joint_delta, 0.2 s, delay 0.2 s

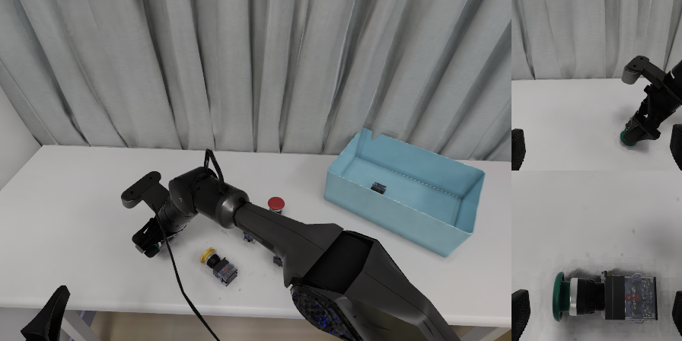R joints 48 150 -131 9 46 -15, 403 182 45, 27 44 -86, 85 -53 0, 99. L joints -4 -1 2 6 13 -8, 183 283 198, 99 -4 -13, -4 -100 1, 101. Camera 10 -5 567, 75 -1 -66, 0 -100 2

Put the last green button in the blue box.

R500553460506482500501
